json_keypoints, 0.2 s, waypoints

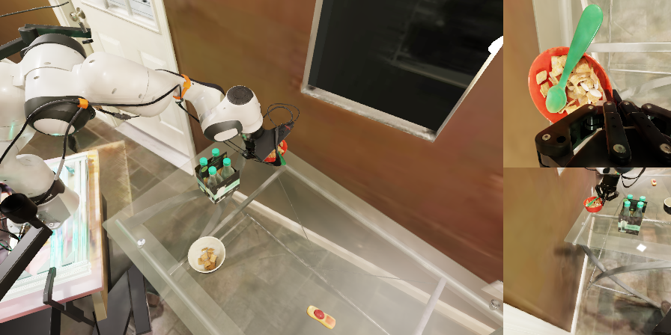R 724 -64 102, 27 13 -96, -86 -41 -30, 4. Camera 448 -731 949, 21 58 -79, 94 -33 1
{"arm": {"points": [692.0, -79.3, 216.6, 734.4, -58.8, 105.6, 713.6, -68.8, 98.4]}}

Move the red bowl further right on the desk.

{"arm": {"points": [684.5, -109.2, 214.8, 727.0, -93.3, 103.3, 709.1, -100.0, 97.3]}}
